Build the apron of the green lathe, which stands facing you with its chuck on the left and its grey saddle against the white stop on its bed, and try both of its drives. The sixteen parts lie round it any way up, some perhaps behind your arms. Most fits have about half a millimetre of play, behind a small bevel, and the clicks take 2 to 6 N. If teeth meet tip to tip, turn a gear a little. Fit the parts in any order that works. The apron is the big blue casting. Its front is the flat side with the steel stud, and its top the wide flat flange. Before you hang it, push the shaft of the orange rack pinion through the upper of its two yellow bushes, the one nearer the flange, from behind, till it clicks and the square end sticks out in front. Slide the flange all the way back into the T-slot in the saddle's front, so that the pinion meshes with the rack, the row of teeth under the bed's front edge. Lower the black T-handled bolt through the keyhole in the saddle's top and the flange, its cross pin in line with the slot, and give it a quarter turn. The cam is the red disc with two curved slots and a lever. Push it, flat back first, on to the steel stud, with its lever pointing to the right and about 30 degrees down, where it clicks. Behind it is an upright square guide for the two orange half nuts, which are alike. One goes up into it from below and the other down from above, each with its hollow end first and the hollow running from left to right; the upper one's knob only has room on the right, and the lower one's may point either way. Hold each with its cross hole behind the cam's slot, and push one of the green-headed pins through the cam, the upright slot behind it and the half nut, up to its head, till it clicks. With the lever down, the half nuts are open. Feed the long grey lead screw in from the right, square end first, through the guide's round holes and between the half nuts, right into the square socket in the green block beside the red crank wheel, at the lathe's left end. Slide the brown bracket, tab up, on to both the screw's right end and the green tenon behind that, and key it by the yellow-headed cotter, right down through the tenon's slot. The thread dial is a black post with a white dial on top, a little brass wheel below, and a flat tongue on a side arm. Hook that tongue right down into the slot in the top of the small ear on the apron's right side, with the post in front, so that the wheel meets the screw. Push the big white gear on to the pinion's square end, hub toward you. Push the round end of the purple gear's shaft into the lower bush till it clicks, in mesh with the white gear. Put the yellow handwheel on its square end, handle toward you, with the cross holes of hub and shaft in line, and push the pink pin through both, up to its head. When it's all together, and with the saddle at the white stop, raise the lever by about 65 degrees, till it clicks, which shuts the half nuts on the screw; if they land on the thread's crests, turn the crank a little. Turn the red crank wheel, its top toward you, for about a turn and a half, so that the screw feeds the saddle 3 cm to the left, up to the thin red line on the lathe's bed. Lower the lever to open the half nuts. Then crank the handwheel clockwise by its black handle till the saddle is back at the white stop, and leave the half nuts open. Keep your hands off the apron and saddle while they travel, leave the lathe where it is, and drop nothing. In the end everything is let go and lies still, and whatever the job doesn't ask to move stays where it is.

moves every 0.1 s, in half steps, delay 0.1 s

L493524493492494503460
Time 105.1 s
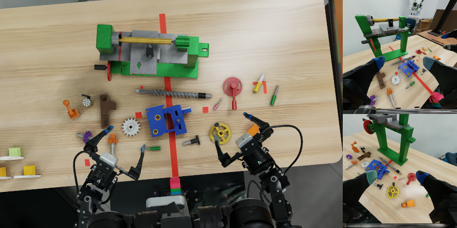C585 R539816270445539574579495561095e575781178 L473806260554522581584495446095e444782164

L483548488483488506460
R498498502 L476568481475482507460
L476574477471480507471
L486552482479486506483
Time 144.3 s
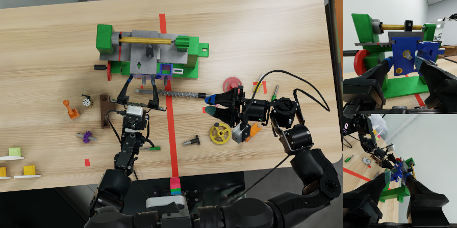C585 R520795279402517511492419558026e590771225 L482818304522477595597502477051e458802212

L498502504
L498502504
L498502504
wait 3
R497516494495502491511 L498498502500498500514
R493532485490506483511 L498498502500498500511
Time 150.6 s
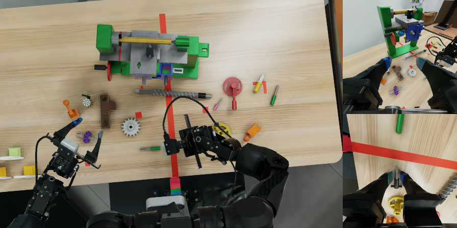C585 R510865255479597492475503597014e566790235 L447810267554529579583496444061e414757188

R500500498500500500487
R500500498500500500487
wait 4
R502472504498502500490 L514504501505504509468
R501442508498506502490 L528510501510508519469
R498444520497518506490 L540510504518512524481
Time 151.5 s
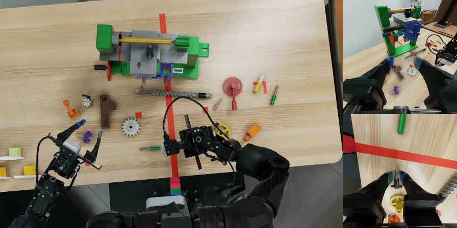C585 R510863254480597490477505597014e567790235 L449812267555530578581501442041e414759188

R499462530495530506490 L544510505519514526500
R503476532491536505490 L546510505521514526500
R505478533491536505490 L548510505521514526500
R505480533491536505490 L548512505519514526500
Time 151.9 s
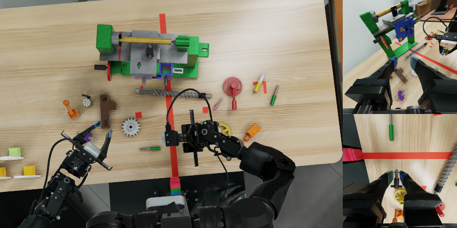C585 R509855258473596489495510599014e569788235 L458815267557531576572524435031e417765186

R507482533489538505490 L548510505519514528500
R507482531489538505490e507488511 L548508507521514528500
R507482531492536503490e509486511 L550510505521516526500
R509482533492534503490 L550510505519516526500
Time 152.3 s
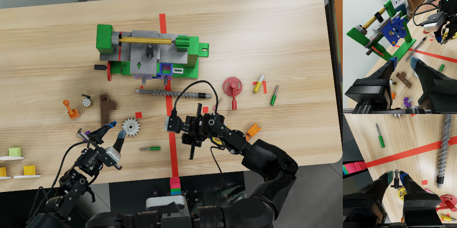C585 R509851264466593490523519595014e570787235 L469819267559534573555550433031e420773187

R505482531489536505490 L548510505519514526500
R506482535492538503490 L548508507521514526500
R507482533492536503490 L548510505521514526500
R505482529489536505490 L548510505521514528500
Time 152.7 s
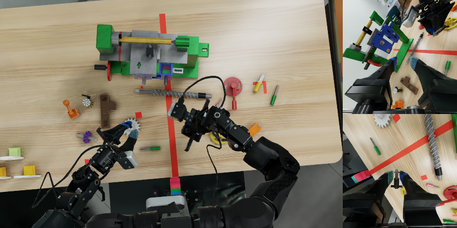C585 R509848269461592491545527585014e571787236 L478823267560537571535568436031e423778188

R505482529489538505490 L550510505519514528500
R505482531489538505490 L550508505519516526500
R505482529489536505490 L550508505519516526500
R505482529489536505490 L548512503519516526500
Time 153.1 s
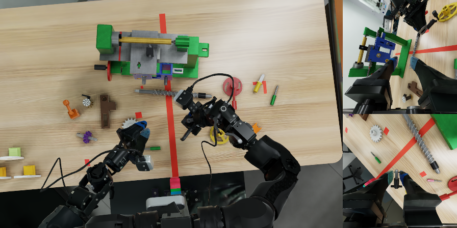C585 R509844274456590495561534571014e571787236 L486825267560539570515580442031e425783191

R503482526489536507490 L548514503519516528500
R503482526489536507490 L546516505519514528500
R503482526489536505490 L546514505519514528500
R501482528489536505490 L548514503519514528500
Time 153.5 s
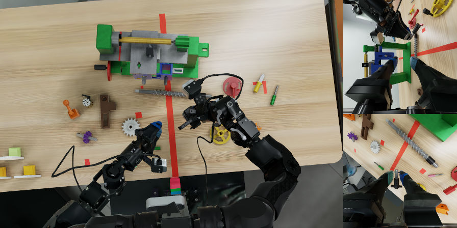C585 R510841279452588500575541551014e571787235 L495829267559542569491588454031e429788194

R497482526489534507490 L546514503517514526500
R498488516493520505490 L530508503511510515500
R501490512496514504490e489512493 L522506504509508513500
R499492510496516504490e487512493 L522508504510508517500
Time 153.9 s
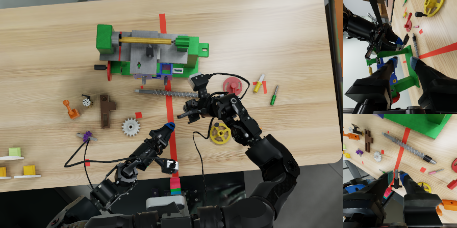C585 R511838283450586504582546534014e570788235 L502831268558544568474590465031e433792197

R497492512496516504490 L528508501511508515500
R499492510498510502490 L520506502509506511500
R495492508 L516506504507504509500
R497494506 L514504503505504509500
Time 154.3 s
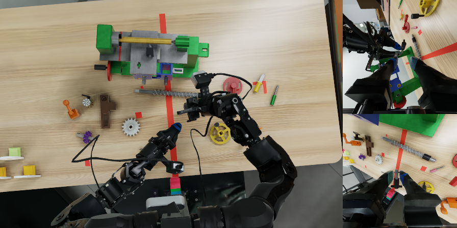C585 R511838285450586506584548525014e569789234 L507833268557545568462589473031e436794199

R498496504 L516504504505504509500
R498496504 L514504503507504509500
R496496504 L514504503505504509500e497498528
R496496504 L508502503e493496525
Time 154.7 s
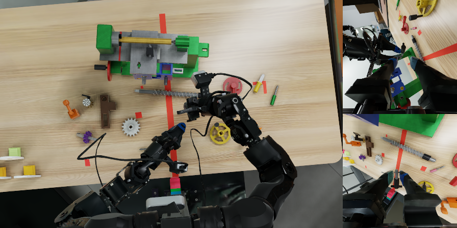C585 R511838285449586506584548525014e569789234 L510834268556546568456587477031e437795201

L502498502
L496502502
hold
hold
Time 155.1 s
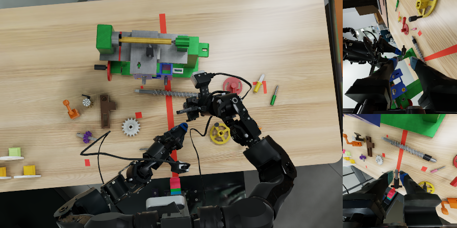C585 R511837285449586506584548525014e568789234 L510834268557546568455587478031e437795204

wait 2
L509510513
L516518522500496500500
L522516522
L515510512e510504523
L511506511e503500526
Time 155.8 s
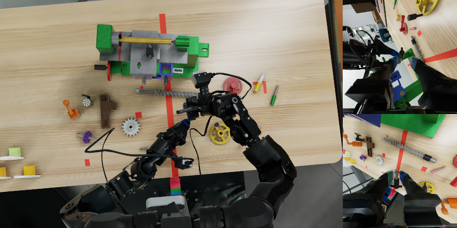C585 R511837285449586506584548525014e568789234 L513837271555547569456586476031e440796206

L513504511
L513506513
L515504510
L513504509
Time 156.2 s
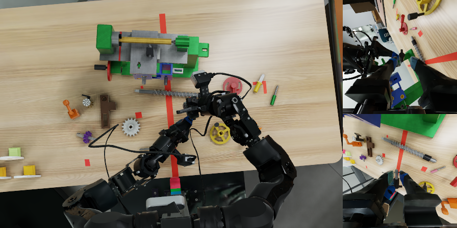C585 R511837285449586506584548525014e568789234 L515839274554547569455586477031e442797210

L511504509
L513504511
L509502507
L506500503500500500469
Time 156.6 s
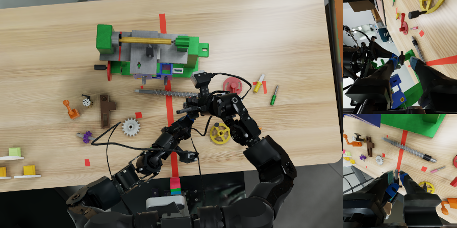C585 R511837285449586506584548525014e568789234 L516840276554547570455586476031e443797211

L504498498500500500469
L502500498498500500483
L500502496498502500488
L500502498498500500488
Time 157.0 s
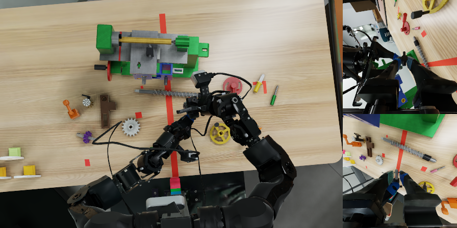C585 R511838285449586506584548524014e568789234 L517839276555546570456587477013e444798211

L500502498498500500488
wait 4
R500500498500500500514
R500500500500500500514
R500500500500500500511
hold
hold
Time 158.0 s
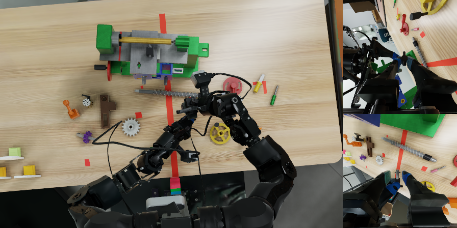C585 R511837285449586505584548524026e569789234 L517839276555547569455586476013e444797211

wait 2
R510484497
R521468496
R526458499
R524458500
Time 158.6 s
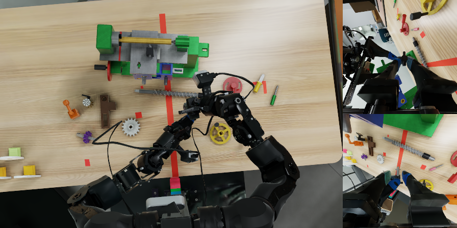C585 R513833284449586505584549524026e571788234 L517839276555547569456586476013e444797211

R514472501
R506488503
hold
hold
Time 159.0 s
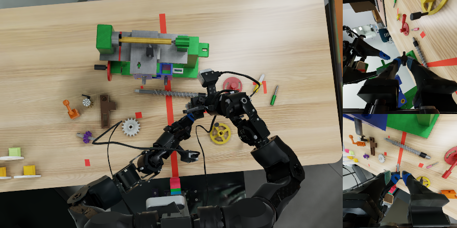C585 R515829284449586506584548525026e573786233 L517839276555547569456586476013e444797211

R515494495510500501500 L493484505499492492490
R527490493522498502500 L487470511496484483490
R537486490532498503500 L480458514494478475490
R540482486536496504500 L478452516493476471490
R542480486536496504500 L478450518491474471490
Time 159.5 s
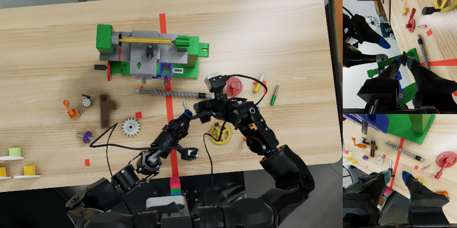C585 R520826284447582520583545533026e579785226 L514834278553543573469590469013e443798209

R542480486536498504500e537482429 L478448518491474471490
R542480486536498504500e533476429 L478448518493474471490
R542480484536498504500 L476450516493474471490
R544482484536496502500 L478450516491474471490
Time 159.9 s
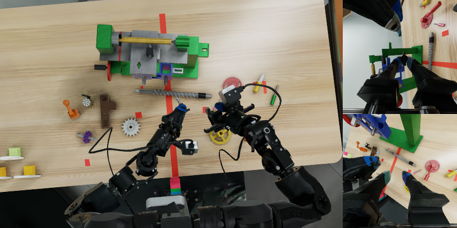C585 R529820282444571543581536547026e588778212 L510822282546537581498592460013e443798205

R542484482536496502500 L480450516491476471490
R542484482534496503500 L482448518493476471490
R542484482534496503500 L480448518493474471490
R544484484534498501500 L480448516491474469490
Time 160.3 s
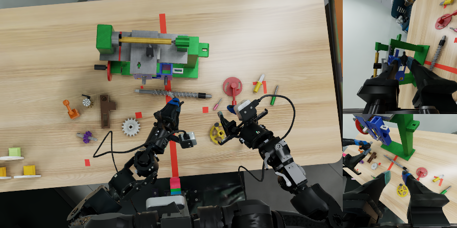C585 R536816280440557557578526557026e593770204 L506814285539533586520588457013e445799202

R546488485532498501500 L480448516491476469490
R548488485532498501500 L480448516493476471490
R550488487534500503500 L480448518493474471490
R543488488530500503500e488506465 L480452518491476469490
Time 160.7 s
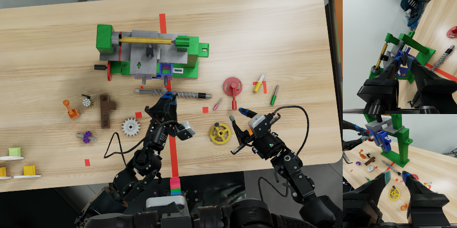C585 R544810278437539568576511564026e594764198 L502804289530532590545578457013e450801201

R539492488524502502500 L480454518491476469490
R525496494514502503500 L476462522491476471490
R512504497 L475468524489478471490
R504504498 L471476527487478471490
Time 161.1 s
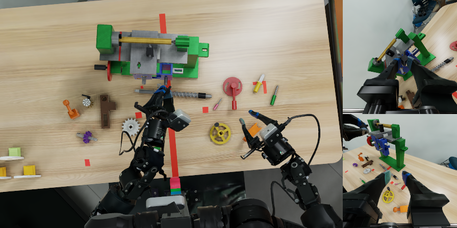C585 R550809276437527572576503565026e593765193 L497796293520535591570560461013e458803203

R502502498 L473478529487478471490
L473484529487480471490e510498539
R502502498 L471488529487480471490e497494544
L467488531487478472490
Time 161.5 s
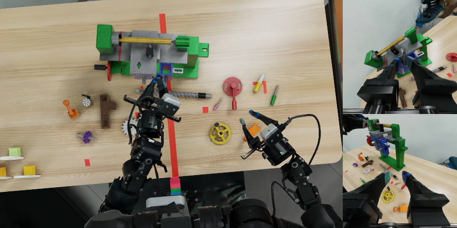C585 R550809276437527572576504565026e593765193 L492793298516540590586540467013e463803209

L469488531485478472490
L473486531485480470490e503490547
L471486531485480468490e491486549
L469486529487480472490
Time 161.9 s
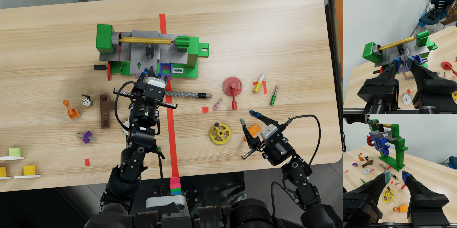C585 R550809276437527573576504565026e593765193 L487791303513547587595520475013e465801216

L471488527488482477490
L484492518492488483490e485486531
L486498515493490485490e473486525
L484502514493490489490
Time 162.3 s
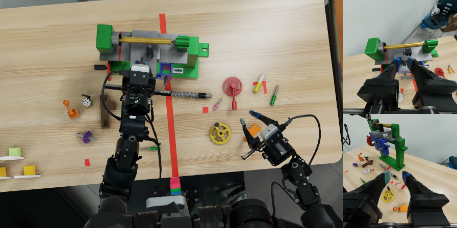C585 R550809276437527572576504565026e593765193 L482789308511552585599502486013e464799223

L489504513493492489490
L493506507497496494490e479492510
L498512502e470494503
L496516502
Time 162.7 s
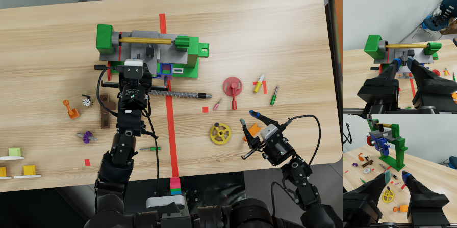C585 R550809276437527573576504565026e593765193 L480791309510554583599496490013e460797225

L500514500
L500508500
L500506500e490498501
Le490496503
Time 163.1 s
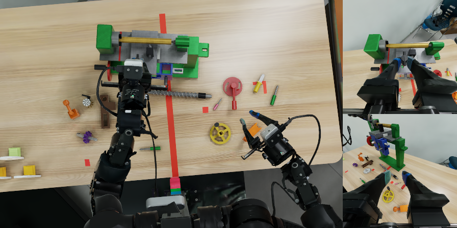C585 R550809276437527573576504565026e593765193 L480792310510554583599496490013e458797225

hold
hold
hold
L500506500500498498490
L500512502502496496490
